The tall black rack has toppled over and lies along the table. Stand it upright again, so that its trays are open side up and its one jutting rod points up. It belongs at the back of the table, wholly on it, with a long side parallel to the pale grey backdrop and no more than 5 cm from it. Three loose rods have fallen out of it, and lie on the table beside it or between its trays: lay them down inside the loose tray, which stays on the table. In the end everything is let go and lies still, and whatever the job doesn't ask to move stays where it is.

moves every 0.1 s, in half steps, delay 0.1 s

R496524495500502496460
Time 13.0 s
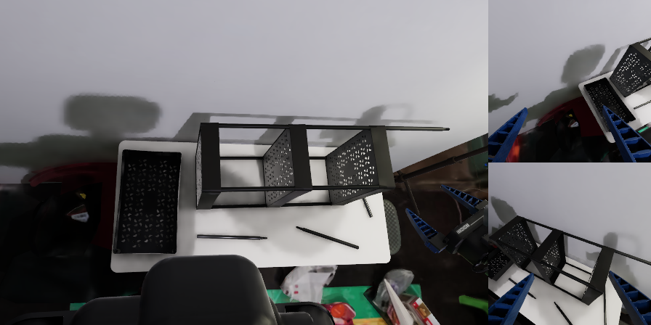C571 R624663281458555572586499551101e615647183 L394664273528556578594501466101e389665173

R492548490501502491460
R486580484501502485460
R480600482501504480464e460524440
R476614477500504478477e456526440
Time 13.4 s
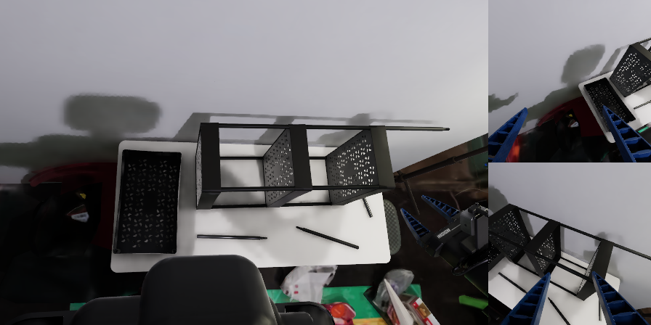C571 R623674279465558574587490549050e612651177 L394664273528556578594501466101e389665173

R479622474496502478491
R478620476496500478500
R481620477495498476500
R483622478493496475500
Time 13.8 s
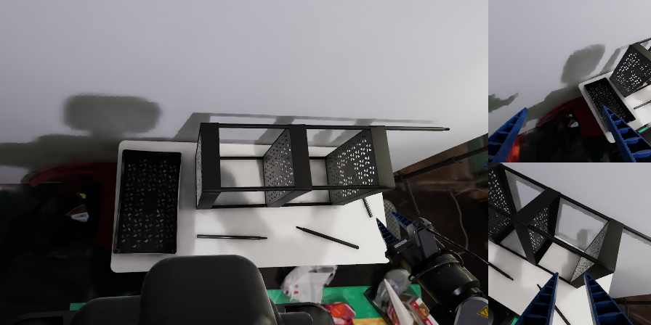C571 R620699275477564573584475548034e604657167 L394664273528556578594501466101e389665173

R484620480489494476500
R487622483486490473500
R490622485483488472500
R494622485477482472500
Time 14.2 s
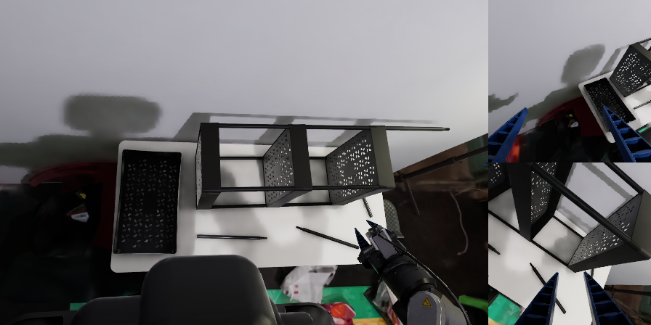C571 R619724271489574567574462555034e602660166 L394664273528556578594501466101e389665173

R500624487472480472500
R509622495467476468500
R509620496460470466500
R513618500458470467500
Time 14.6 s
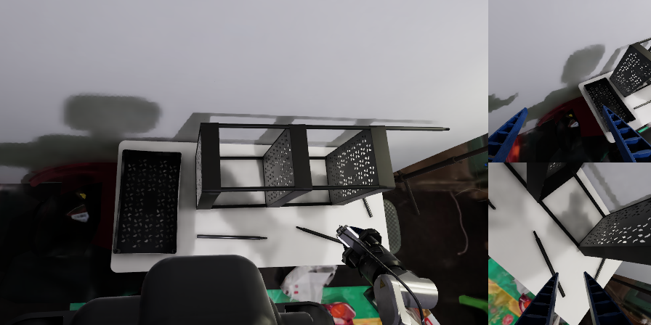C571 R621750269500588547555461574034e611660177 L394664273528556578594501466101e389665173

R516618503458472467500
R513610506460476468500
R510602509464482471500
R502586512471490479500
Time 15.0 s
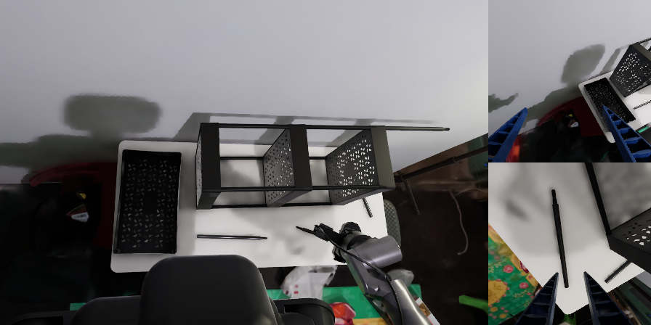C571 R626774267517597519532477592034e619670198 L394664273528556578594501466101e389665173

R499574513477496483500
R496556512485502489500
R493544509489506493500
R496522506494504496500
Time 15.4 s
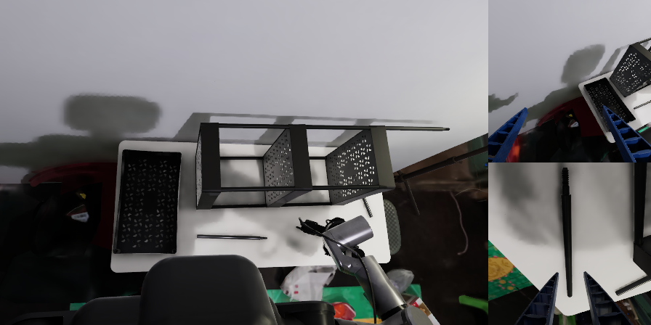C571 R627787268528596503529488595034e615685210 L394664273528556578594501466101e389665173

R495506504
hold
hold
hold
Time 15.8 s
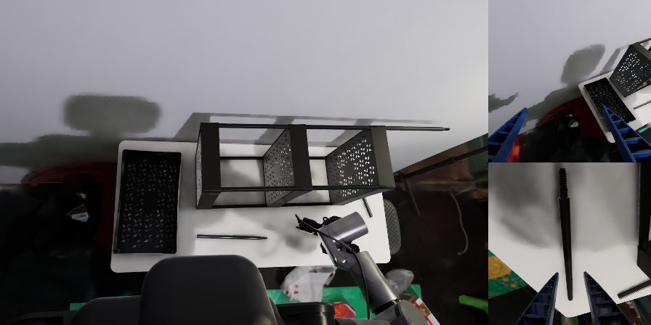C571 R626789268530595502530489595034e614688213 L394664273528556578594501466101e389665173

R502520499
R504538499
R503542497500500500491
R502538499500498500491
R501522502501498502471
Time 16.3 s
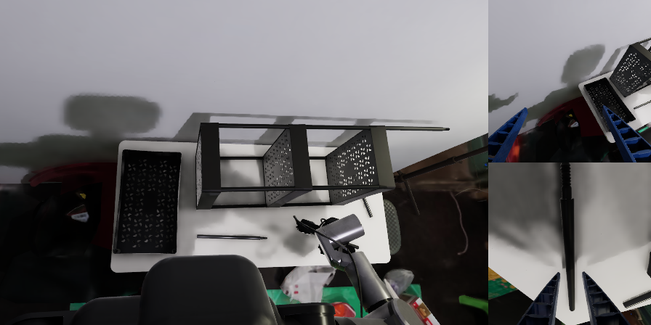C571 R627796268530595502529489595028e611691213 L394664273528556578594501466101e389665173

R501508502501500502475
R501500502500500500488
R501500502500500500489
R500500500500500500489
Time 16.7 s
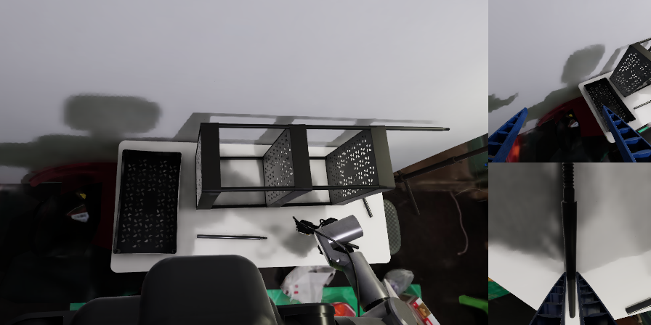C571 R627798268529596502529489595012e611692213 L394664273528556578594501466101e389665173

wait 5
R499480503500500511490
R499458503498500524490
R489440504500494528490
R470438500500488530490
R433446491502478527490
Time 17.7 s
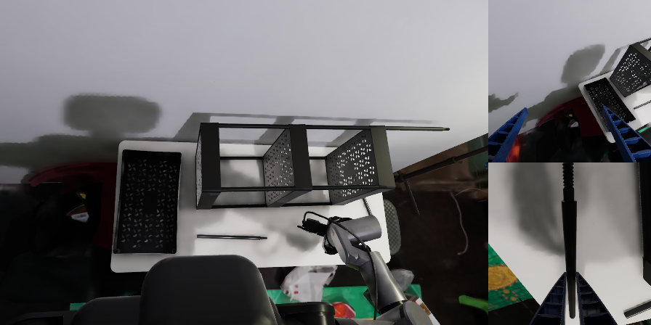C571 R623789268511599501527496596012e615684212 L394664273528556578594501466101e389665173

R409454485502472523490
R385468479501468519490
R385476479501468515490
R378484477502466512490
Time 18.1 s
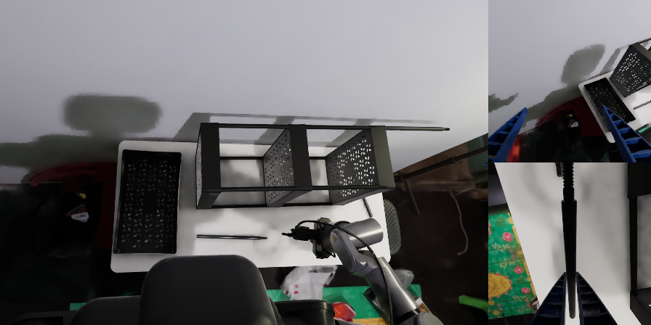C571 R603781266495600503507497600012e618678208 L394664273528556578594501466101e389665173

R377490473502466510490
R371494474503466507490
R373496479504466505490
R369496481505466507490
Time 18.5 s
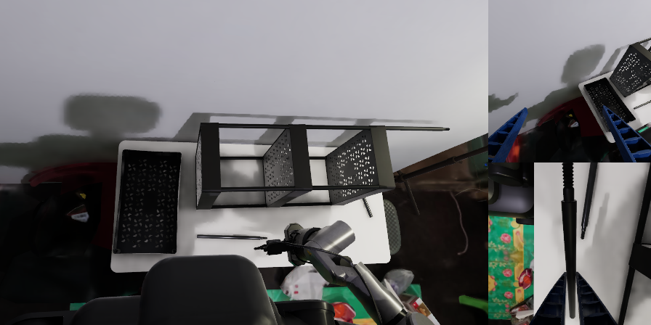C571 R578779260489599503483495598012e616683207 L394664273528556578594501466101e389665173

R370494483505466509490
R368494485506468511490
R367492488508468510490
R368490490511466511490e465548537
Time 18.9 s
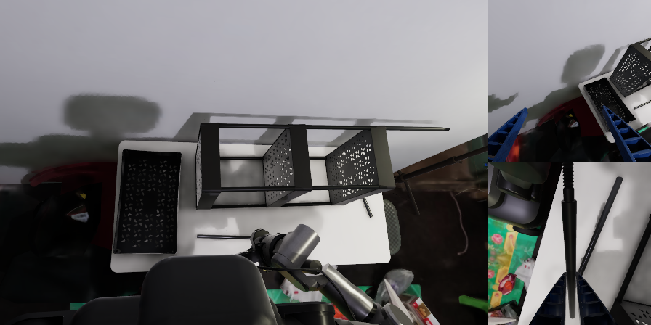C571 R553779257484599503461490591012e609694210 L394664273528556578594501466101e389665173

R367488492512466515490e464542541
R371488497514468516490
R369486498516468515490
R370484502520470518490
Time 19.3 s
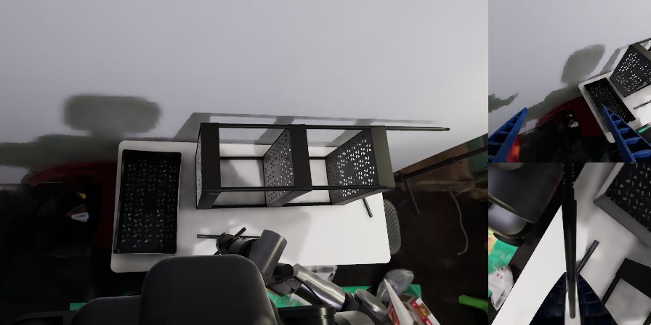C571 R526777256473596508442477578012e600704215 L394664273528556578594501466101e389665173

R370482506521470522490
R375480513524472525490e462526518
R375476519528474530490
R381482530529472527490
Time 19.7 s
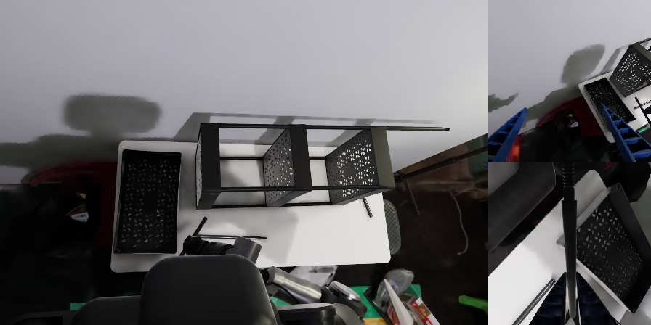C571 R499772258455588517433454559012e590711219 L394664273528556578594501466101e389665173

R384486539530472523490
R392500560531470510490
R401512571531468497490e418522567
R421526585528470483490e408512579
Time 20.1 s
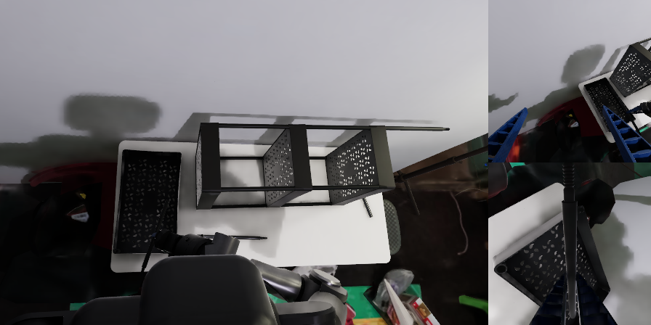C571 R476772268441577523429436531012e580715228 L394664273528556578594501466101e389665173

R437536590524474474490
R461536583520478469490
R475534569516482468490
R485528552512486474490
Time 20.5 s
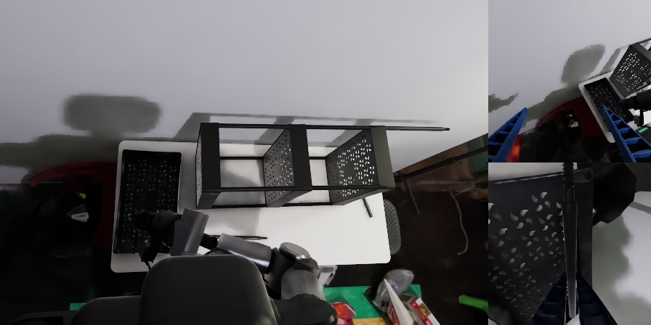C571 R466779284451584525415448508012e563715243 L394664273528556578594501466101e389665173

R491520538510490481490
R497510520505496492490e483484530
R498502507e497488520
R502500506
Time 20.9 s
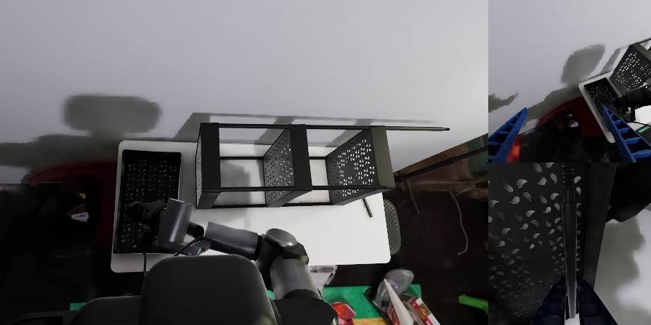C571 R464783290459587527410457501012e555712250 L394664273528556578594501466101e389665173

hold
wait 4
R500518500
R500536500
R500548496
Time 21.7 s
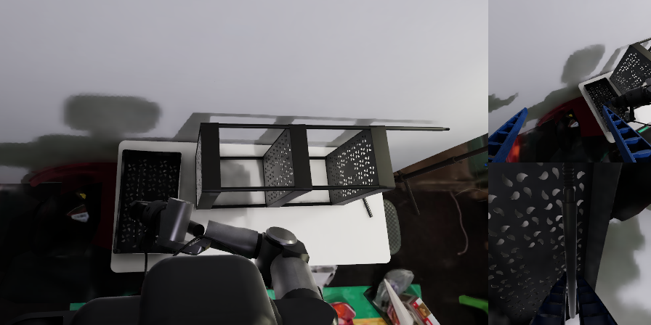C571 R464785291459587528410457500012e555712251 L394664273528556578594501466101e389665173

R500554496
R500546496e488496507
R502536495e489494511
R500514500501498497514
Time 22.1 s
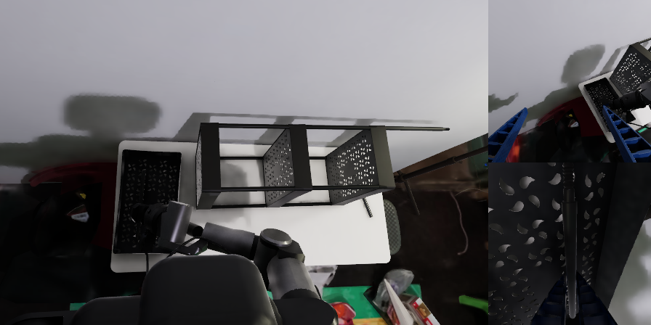C571 R464795290459587527410457501012e552712250 L394664273528556578594501466101e389665173

R500504500501500497510
R496498500500500500508
hold
hold
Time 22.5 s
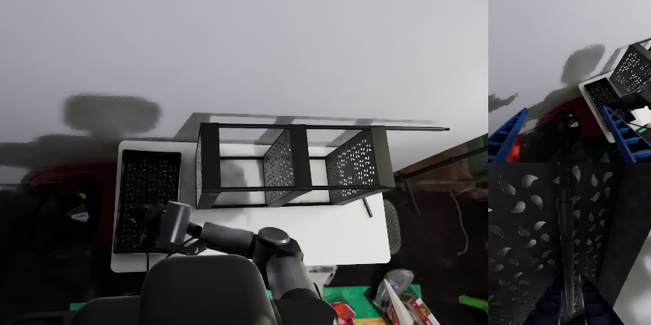C571 R464796291459587528409458501021e552712251 L394664273528556578594501466101e389665173

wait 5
R511478496
R523456493
R542434482501490497500
R558422468500482496500
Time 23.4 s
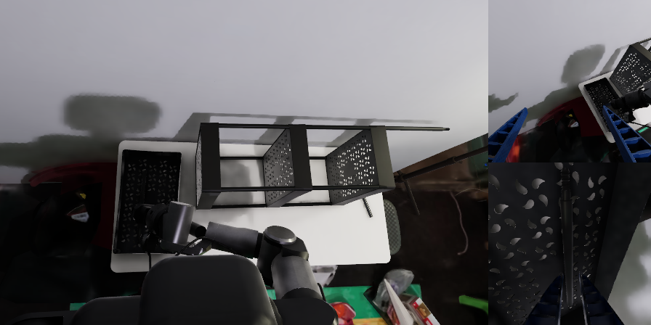C571 R468790289460588527409459499021e557711252 L394664273528556578594501466101e389665173

R570428453503466490511
R578442441503452486511
R582466435502444482506
R582480435504440482500
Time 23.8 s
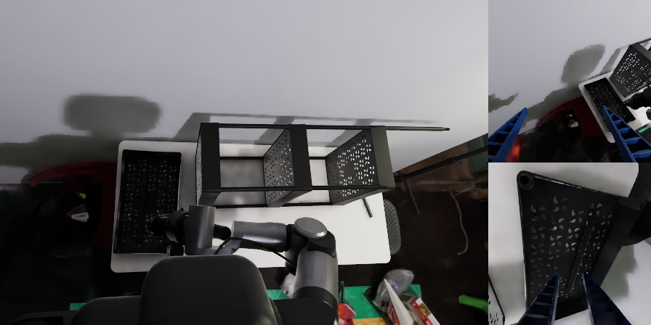C571 R482777278461591516410466473031e574704257 L394664273528556578594501466101e389665173

R590492445508438480500
R596498455508438482500
R605504472511438485500
R610510485515438488500e575446485
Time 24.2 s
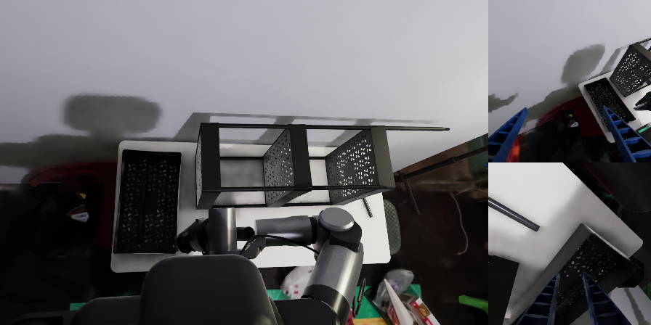C571 R501775267469595505429480432032e587692261 L394664273528556578594501466101e389665173

R619520498516440492500e579446471
R621526504517444494500
R620532506517450494500
R607534507517452494500
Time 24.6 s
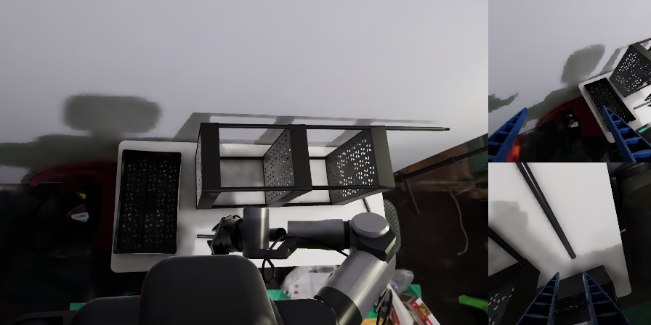C571 R524779267472596504467494406032e601681257 L394664273528556578594501466101e389665173

R588536506517462494500
R569536502516470496500e527492469
R544536492512480498500e519508470
R531534491508490499500
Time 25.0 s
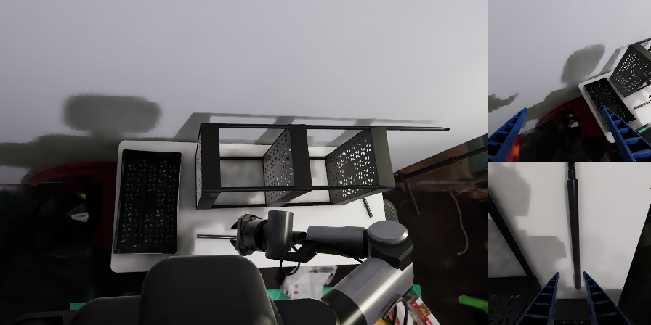C571 R538785269473596508493507400032e608675252 L394664273528556578594501466101e389665173

R511518489503494501500
R505508492
R500500496
R500500496
